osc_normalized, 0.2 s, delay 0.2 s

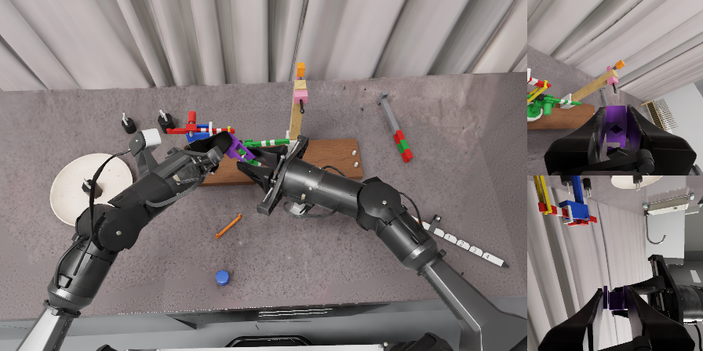R 313 28 293, 47 87 -13, -87 48 10, 24. L 329 69 323, 73 -64 -26, -22 -57 79, 21. Camera 2 9 852, 45 -1 -89, -3 -100 0

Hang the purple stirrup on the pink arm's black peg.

[0.000, 0.000, 0.000, 0.000, 0.000, 0.000, 0.27, 0.001, -0.002, 0.001, 0.000, 0.000, 0.000, 1.00]
